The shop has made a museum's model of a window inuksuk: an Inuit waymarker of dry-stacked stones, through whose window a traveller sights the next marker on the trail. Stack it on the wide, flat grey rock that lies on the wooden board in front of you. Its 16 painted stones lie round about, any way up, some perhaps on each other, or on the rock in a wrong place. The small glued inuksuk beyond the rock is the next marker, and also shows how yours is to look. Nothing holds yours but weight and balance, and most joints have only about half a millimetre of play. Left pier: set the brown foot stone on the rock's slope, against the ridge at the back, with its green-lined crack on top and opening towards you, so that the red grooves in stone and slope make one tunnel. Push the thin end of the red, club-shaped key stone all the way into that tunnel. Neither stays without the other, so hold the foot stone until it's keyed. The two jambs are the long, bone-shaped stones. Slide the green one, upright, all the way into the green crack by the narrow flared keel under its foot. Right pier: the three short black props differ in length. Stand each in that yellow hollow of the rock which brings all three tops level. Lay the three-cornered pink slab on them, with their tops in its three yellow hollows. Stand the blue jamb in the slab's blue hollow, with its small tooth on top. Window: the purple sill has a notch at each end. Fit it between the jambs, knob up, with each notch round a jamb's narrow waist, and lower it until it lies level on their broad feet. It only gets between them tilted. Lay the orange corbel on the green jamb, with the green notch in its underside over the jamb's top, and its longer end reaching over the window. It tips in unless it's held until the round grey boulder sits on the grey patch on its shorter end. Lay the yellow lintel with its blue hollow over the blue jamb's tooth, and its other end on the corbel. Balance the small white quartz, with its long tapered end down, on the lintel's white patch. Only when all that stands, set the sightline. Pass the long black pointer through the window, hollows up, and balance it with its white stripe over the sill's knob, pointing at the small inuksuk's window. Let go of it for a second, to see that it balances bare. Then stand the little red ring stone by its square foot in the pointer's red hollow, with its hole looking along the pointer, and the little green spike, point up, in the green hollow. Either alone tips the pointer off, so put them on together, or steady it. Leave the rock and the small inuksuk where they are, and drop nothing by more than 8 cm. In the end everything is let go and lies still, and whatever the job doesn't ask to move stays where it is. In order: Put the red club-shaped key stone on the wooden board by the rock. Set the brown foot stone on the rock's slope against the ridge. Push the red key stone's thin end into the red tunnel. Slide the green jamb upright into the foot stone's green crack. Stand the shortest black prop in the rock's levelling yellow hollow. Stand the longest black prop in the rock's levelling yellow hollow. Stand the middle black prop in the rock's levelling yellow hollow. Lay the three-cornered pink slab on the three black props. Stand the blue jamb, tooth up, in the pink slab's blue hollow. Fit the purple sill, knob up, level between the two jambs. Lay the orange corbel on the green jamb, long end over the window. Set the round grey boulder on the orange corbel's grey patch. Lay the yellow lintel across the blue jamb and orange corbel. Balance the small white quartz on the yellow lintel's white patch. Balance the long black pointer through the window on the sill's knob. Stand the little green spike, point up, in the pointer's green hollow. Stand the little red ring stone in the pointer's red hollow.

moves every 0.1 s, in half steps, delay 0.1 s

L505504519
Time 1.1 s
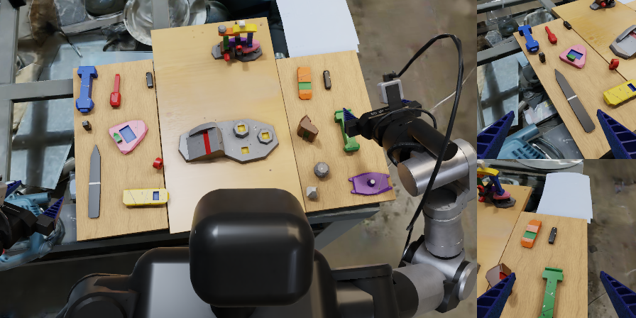C571 R575729367478558579596497529104e605731272 L396731314530556577594499465103e398690200

L511510538
L526518562500502498492
L531522581500500498492
L541528600497500481484
L547532615493502463484
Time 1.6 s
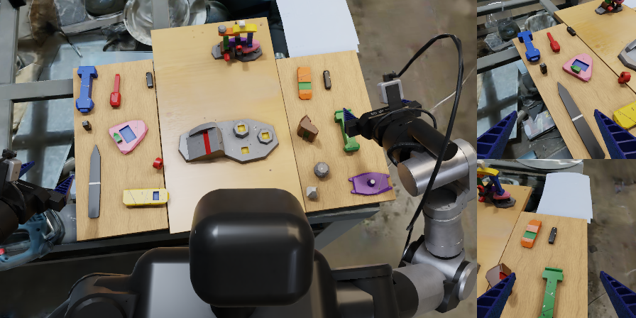C571 R575729367478558579596497529103e605731272 L401734329531555577594496466094e389687212

L537530612483504447484
L530528603472508438484
L522526590468514455484
L505514555478510483484
L501508538485508492484
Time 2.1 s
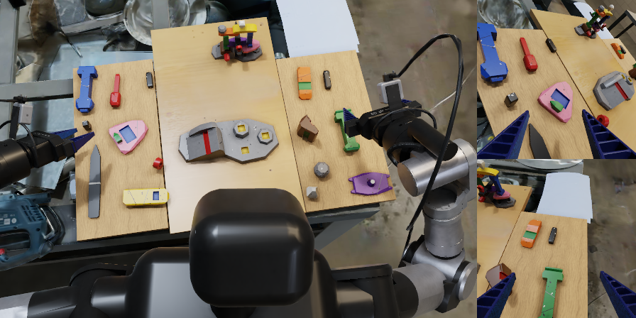C571 R575729367478558579596497529103e605731272 L411741355560551562579450465061e375688250

L509512536481510489484
L508508545478512499484e512536592
L508504542481510505484
L517502553479512507486
L513504540481510505492
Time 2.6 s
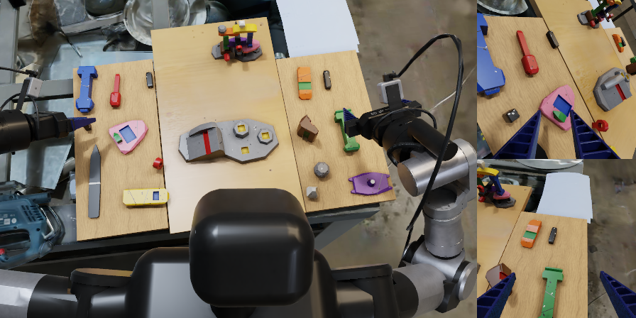C571 R575729367478558579596497529103e605731272 L413746364565563543576442469033e379691272

L517502553481506520500
L514516560473504537500
L528506573478498543500
L523508570483488552500
L520508559493482553500
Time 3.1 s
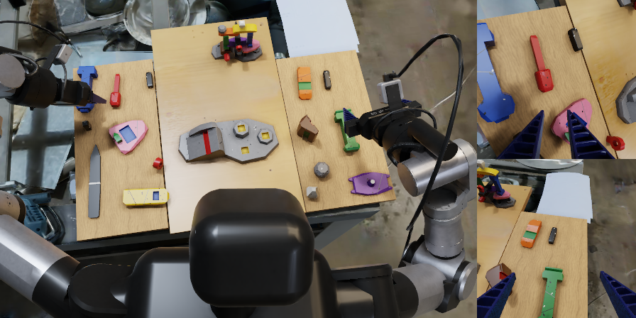C571 R575729367478558579596497529103e605731272 L417750379538588528592466482030e391691296

L521508555499478552500
L516512543502482543500
L520512531504486531500
L505518521503490519500
L510524517503496508500
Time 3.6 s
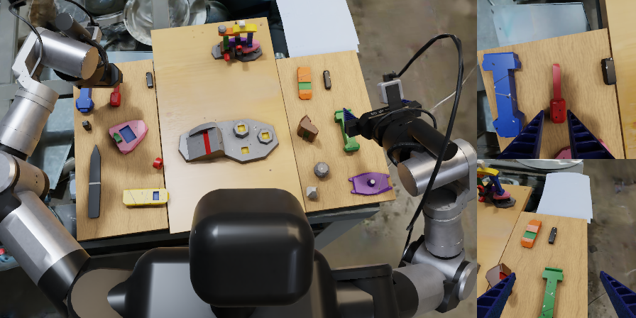C571 R575729367478558579596497529103e605731272 L420753389503594533600498498030e401688306

L501516510501496504500
L502506502
hold
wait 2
L499520506
L498538512
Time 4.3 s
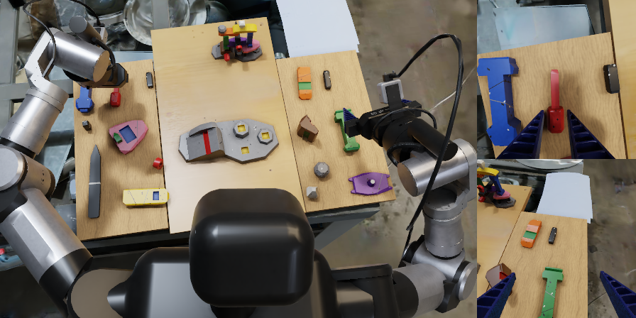C571 R575729367478558579596497529103e605731272 L420756392500594534600500500030e404690308

L497550510
L496546512
L499532508
L497522504
L498510502500500500492
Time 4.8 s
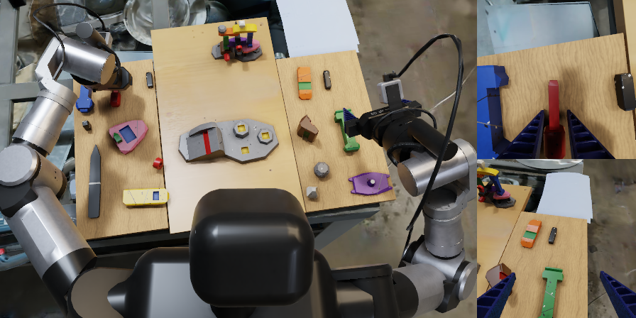C571 R575729367478558579596497529103e605731272 L420765394500594534600500500030e407693310

L498506500500500500492
L498502500500500500484
L498502498498500500485
L498502498498500500488
L500502500500500500491
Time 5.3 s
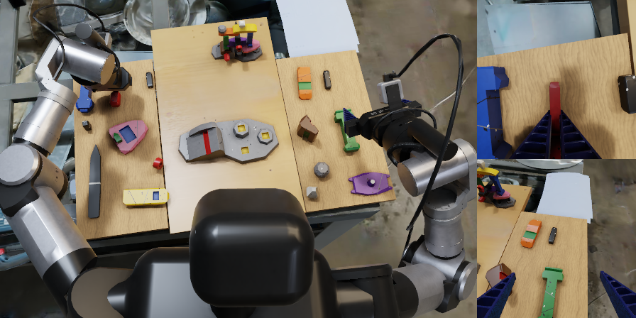C571 R575729367478558579596497529103e605731272 L420766394500594534600500500012e407694310

L500502500500500500495
L500502498500500500495
L500502498500500500495
hold
hold
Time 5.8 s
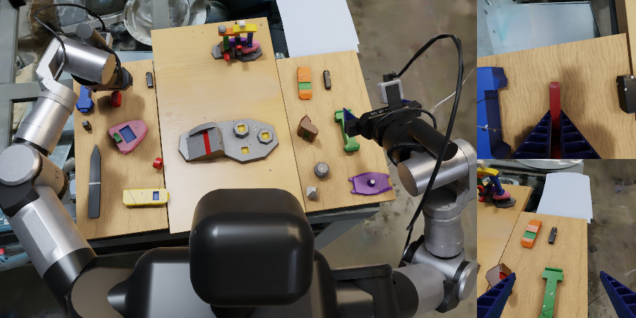C571 R575729367478558579596497529103e606730273 L420766394500594534600500500012e407693310

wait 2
R481496493499490490500 L498488500
R461492487498480482500 L498476500
R429486476496464469492 L524456487
R407482469496452457492e538412546 L550446473
R390476463499442451484e537390558 L585444455500504498490
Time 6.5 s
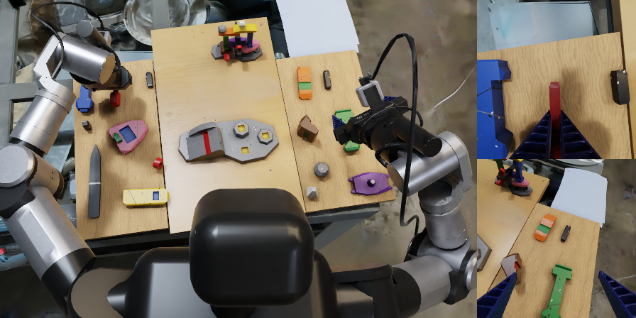C571 R561727362473565571583478552096e607721280 L424759391499594533600500502012e405691309

R387478458499438451484 L603446441499504496490
R382476460500434454484 L614446435490508483490
R382474462500432456484e470400589 L612446433484510472490
R384476460501430460484e456404583 L608446434475508460490
R388474462503430462484 L610446432466510451490e516516512
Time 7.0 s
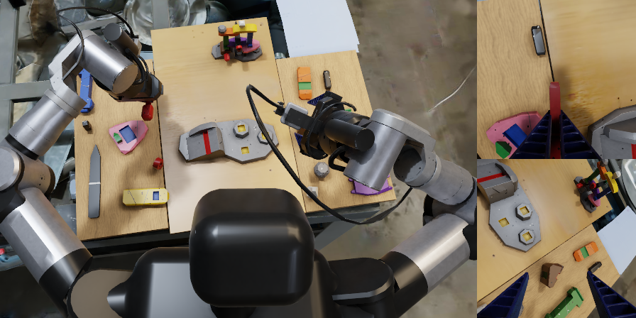C571 R534722352465578553530456585069e606698298 L449748374516596522599484498012e404688308

R382476460504428468484 L610448434463510446490e524526515
R382474460504426470484e416442565 L610452432461510444490
R386476460506426475484e418438551 L604452436461510446490
R386474464507428479490 L602454435461510448490
R407484471504442484500 L582464449467508459490
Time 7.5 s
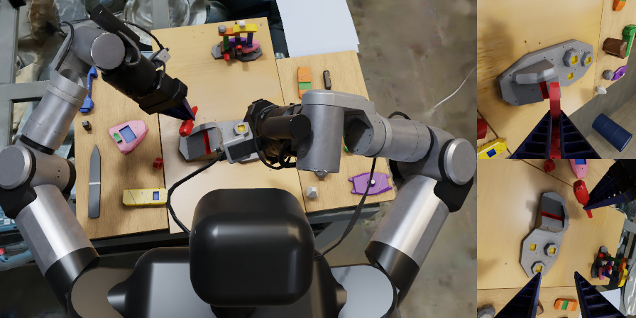C571 R500715340459587528451453574039e585683316 L481733354565574483576435506012e410694311

R428492478502456488500 L564472460474508470490
R455508490501474494500e475468505 L546478472483506477490
R470516498500488498500e496470497 L535484479488504484490
R492512503 L517492490493502493490e502498500
R496504499 L506496497e498490502
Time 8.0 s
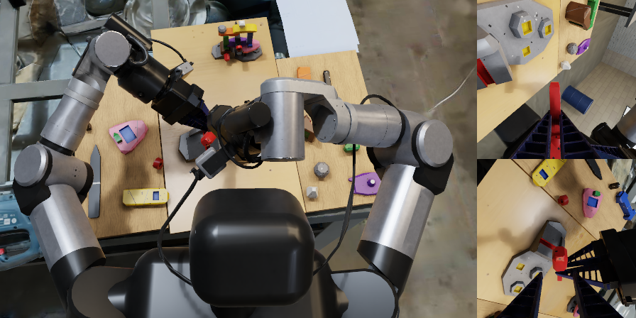C571 R489716338459589520434456560038e575678320 L492728347576557469563424514012e414700313

hold
L502496502
L502496500
L502496500
L502496500
L502496500
L502496500
L502496500
L502496500
L502496500
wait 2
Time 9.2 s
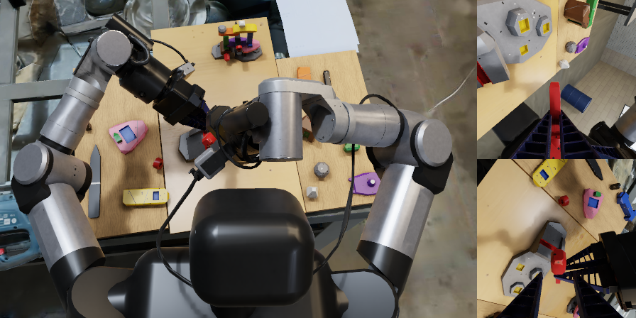C571 R489716338459589519434456560038e575678320 L492728347576558469564424514012e414699313

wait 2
R493516505
R484530510498502500500
R484538510
R485536508
R491528505e500502500
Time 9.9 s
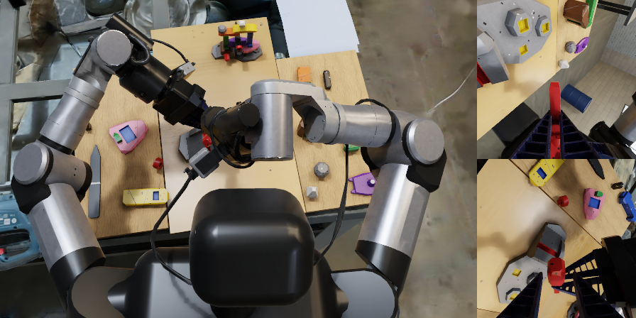C571 R486721340459589519434456561038e573680321 L492728347576558469564424513012e414698313

R494518501e502496498
R500506502500502500492
R500502502500500500492
R502500502500500500484
R502500500500500500484
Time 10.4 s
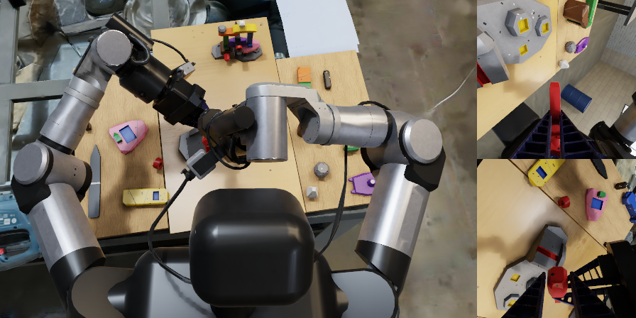C571 R484725340459589519434456561026e573680321 L492728347576558469564424513012e414698313

R500500500500502500484
R500500500500502500486
R500500500500500500492
R500500500500500500492
R500500500500500500492
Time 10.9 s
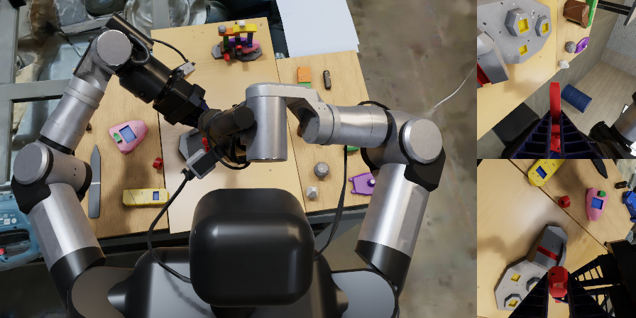C571 R485725340459589519434457561022e573680321 L492728347576558469564424513012e414698313

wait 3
L500500500500500500515
L500500500500500500515
L500500500500500500512
hold
hold
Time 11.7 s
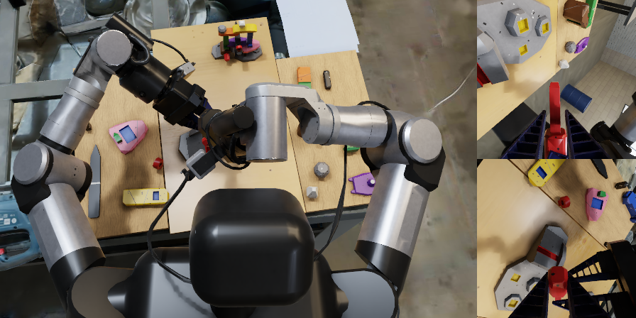C571 R484725340459589519434457561022e573680321 L492728347576558469564424513026e414698313

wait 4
L483486508
L466474515
R506504499494512503490 L443484518501494510500
R510508497487524504490 L429502516499488522500
R519516495479540507490 L405524513497482540500
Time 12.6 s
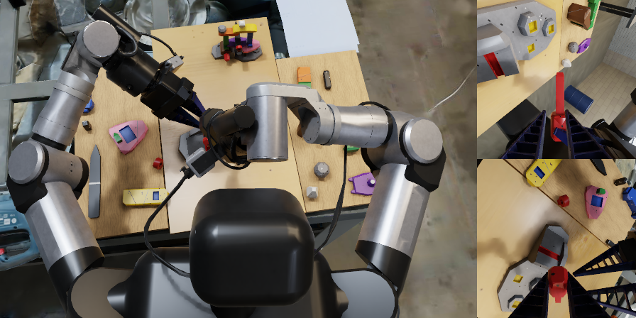C571 R485725340459589519439458567022e573681321 L484725349573562471567427515026e413694313

R523520493470552510490 L389538513497478552500e464448481
R527524492466562511490 L381542512500476557500e459448476
R529524492464568511490 L379546512502474557500
R530526488462566511490 L382546510505472555500
R530526490462566511490 L382546510507470553500
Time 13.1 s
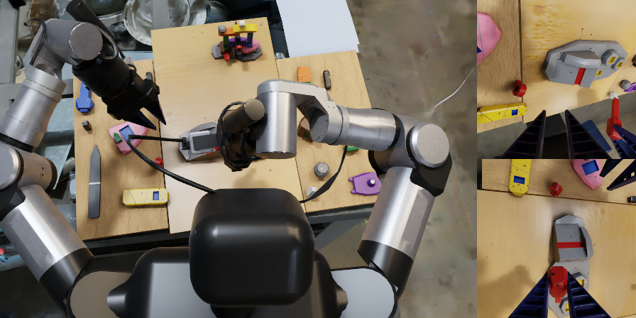C571 R492731338459590515489479597022e578684319 L454736353541590484588466534026e404684308

R529524492462568511490 L390544507509470550505
R530524490462568509490 L396542506510472546505
R530526490463568507490 L421536503508480533500
R529526492463568507490 L441532502507484525500
R529524492463570507490 L464532501504490515500e491490491
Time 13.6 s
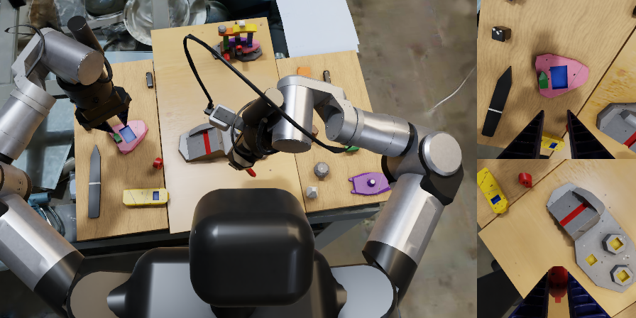C571 R500738335460591509552514584022e585688316 L429747356505600498584497554030e397680302

R529524492463570507490 L482532498501496506500e495494493
R530526490463568505490 L488516498
R530526490463568503490e527528481 L494506497
R530526490463568503490e527530479 L496502499
R530524490463570503490 L496502499
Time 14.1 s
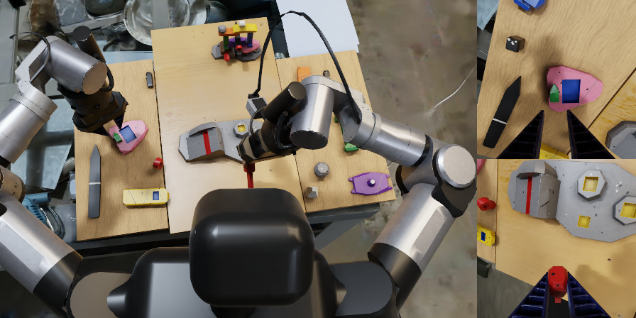C571 R508745333460592504591539518022e594693311 L425751356501600499583500556030e396679301

R530524490463570503490 L496502499
R530524490464568501490 L496502497
R530526488462568499490 L496502497
R528526490462568499490 L496502499
R530528488464570499490 L496502499e502488498
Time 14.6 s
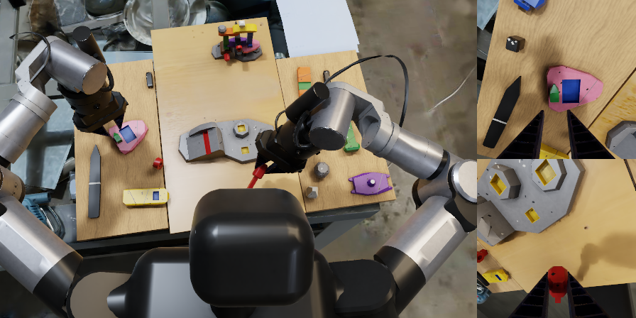C571 R515750331460592499581534452022e601696305 L425751356501600499583500556030e396679301

R532528488464570499490e529514468 L496502499e502486498
R530528486462568497490e524516471 L494500501
R528526490464568497490
R521528493472552496490
R517532492478538497490
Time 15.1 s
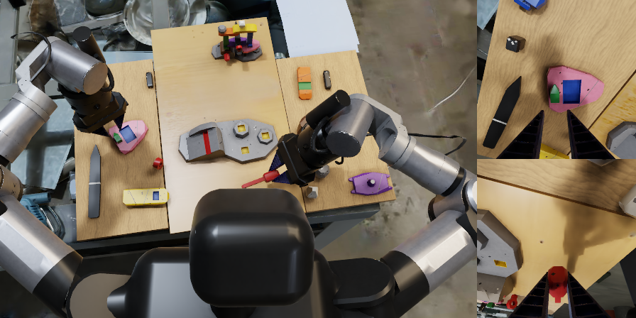C571 R523758329460592493530506405022e607698297 L425751356500600499583500556030e396678300

R511534495488522498490
R506534497494510499490
R500520498
R498506498
hold
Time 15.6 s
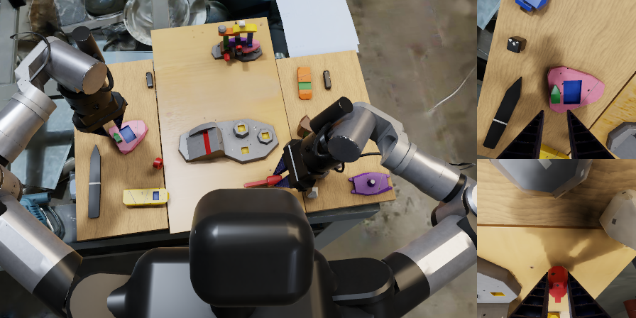C571 R525764329460591492519500402022e609700295 L425751356500600499582500557030e396678300

hold
R498504498 L500520498
R498508498 L502542498
R498510498 L501552494
R498510498500498500490 L503548496
R500506500 L503534496
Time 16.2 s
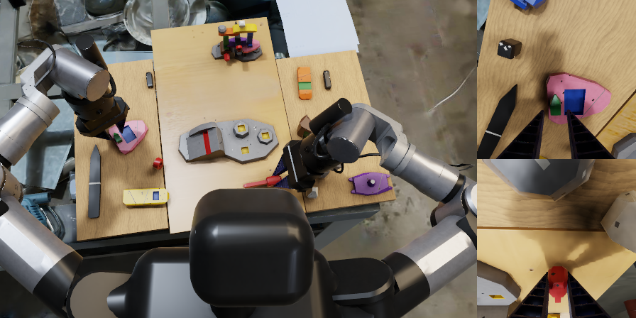C571 R524765329460591492520500402022e609700295 L425760356500600500582500557030e396680300

L503522496
L502510498500500500492
L502506498500502500492
L502504498500502502484
L502502498500500502485
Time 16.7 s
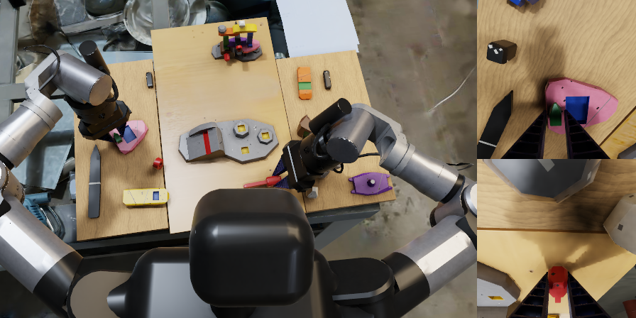C571 R524765329460591492520500402022e608701295 L424762356500600500583500556018e396682301

L505502497498500500488
L504502499498500500490
L504502499500500500494
L504500499500502500494
L502500498500502500494
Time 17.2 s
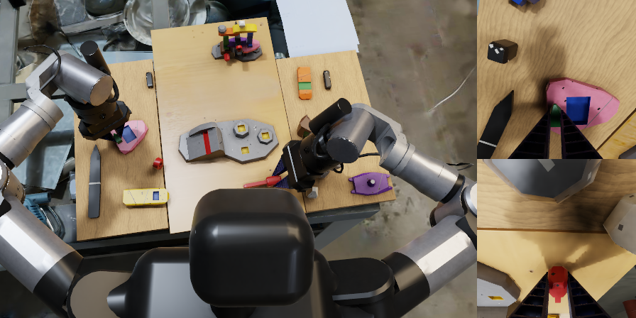C571 R524765329460591492520500402022e608701295 L425762356500600500582500557014e396682301

L502502498
hold
hold
R500502498500500500514 L502488498
R500502498500500500507 L502474498
L504468488500476500490
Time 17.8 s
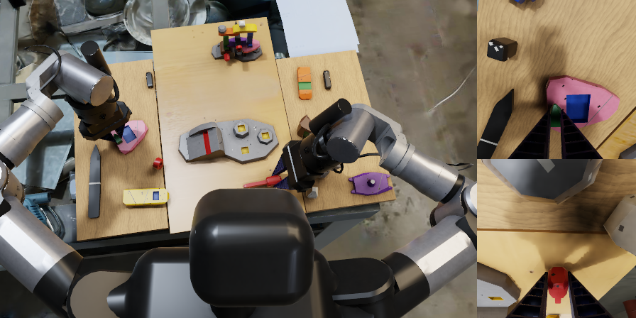C571 R524766329460591492520501402030e609700295 L425760356500600499583501556014e395681299

L505472476500452498490
R508484499 L507486463500438498490
R516468502 L510498457502426500490
R515458508 L511506451500424500490
R513456508 L509508449498424500490e473502464
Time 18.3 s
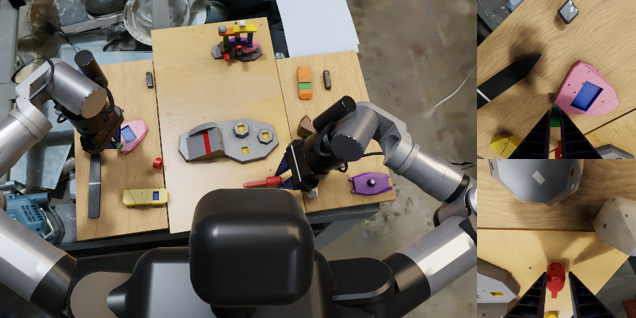C571 R527761328460591491520499402029e609698296 L426757347501600500533499594014e390677293

R521448525505488497540 L509508451498424498490e475504464
R527438542509476493540 L511506451498426498490
R536434576514456490529 L507512461500442500490
R547436597516438484510 L506520469500456500490
R549458612515434482500 L503528478498476500490
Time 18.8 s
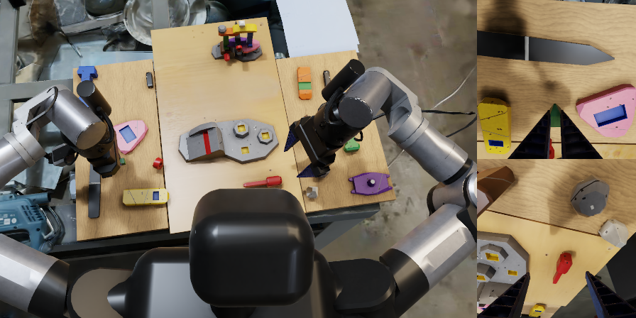C571 R535749338471595488547503412070e603693302 L428759337502600501475500597014e385676286

R551478614511432481500 L501532490498492500490
R541502586504448486500 L501522496
R527516564503464490500e433470535 L503508496
R517526535501478494500e463478517
R508526517501492496500
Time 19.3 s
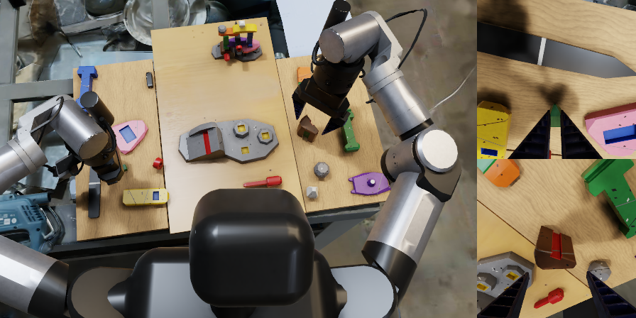C571 R547750361491598485585500447071e582687318 L428764335502600500468500595014e384677285

R501514506
R496502501
R498498502
R498498502
R498498502
R498498502
R498498502
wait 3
R494518497 L500504500
R491538493502498500500 L500508500
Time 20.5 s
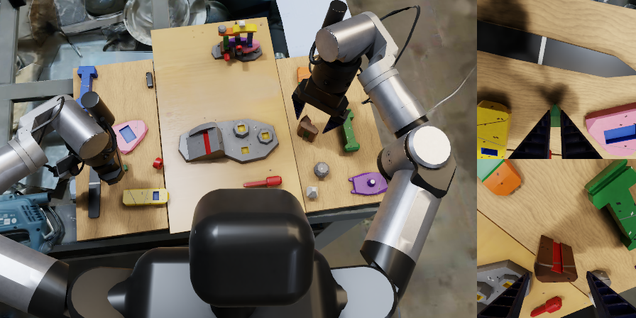C571 R547752361492598485586499448071e581687318 L428764335502600500468501595014e384677285

R495548489 L500510500
R499546490 L500512500
R501532494e504498499 L500508500
R501520494e502490500
R504508499500500498492
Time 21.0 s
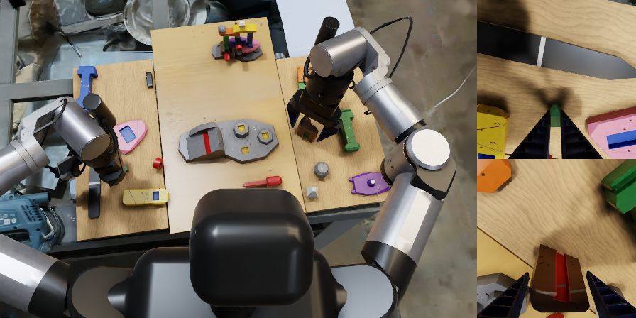C571 R545762360491599485586500449071e582690318 L429766335502600500468501595014e385678285

R500502498498500500492
R500500500498500500484
R500500500500500500484
R498500498500500500484
R500502498500500500484
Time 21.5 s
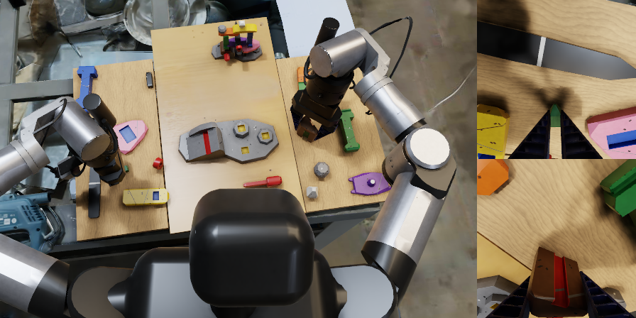C571 R545762360491599485586500449054e582690318 L429766335502600500468501595014e385678285

R500502498500500500492
R500500500500500500492
R500500500498500500492
hold
hold
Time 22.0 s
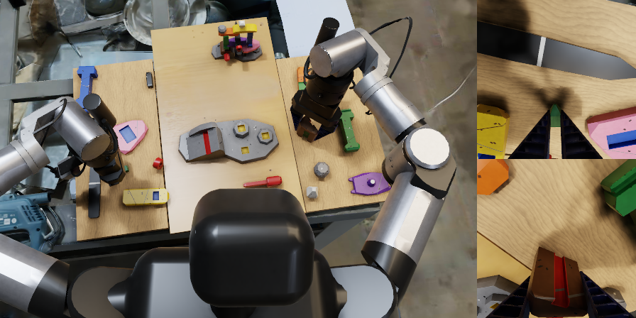C571 R545762360491598485586500449054e582690318 L429766335502600500468501595014e385678285

hold
hold
R500488498 L498500500502500500514
R500474498 L498500500502500500507
R483458490504504501490
R464450481506508503490
